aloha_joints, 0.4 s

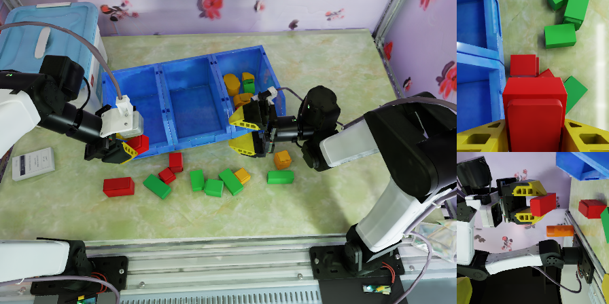R joints 20 99 29 69 -72 89, 252 -42 163, -3 100 0, 0 0 -100, 83. L joints -7 77 61 -64 34 76, 237 178 148, 7 -57 -82, -100 -7 -4, 31. Camera -106 -15 707, 50 -2 -87, -5 -100 0
[-0.127, 1.339, 1.067, -1.113, 0.596, 1.327, 0.34, 0.345, 1.721, 0.503, 1.203, -1.256, 1.553, 0.90]

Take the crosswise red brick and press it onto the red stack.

[-0.185, 1.288, 1.065, -1.288, 0.221, 1.334, 0.00, 0.345, 1.721, 0.501, 1.203, -1.256, 1.553, 0.89]
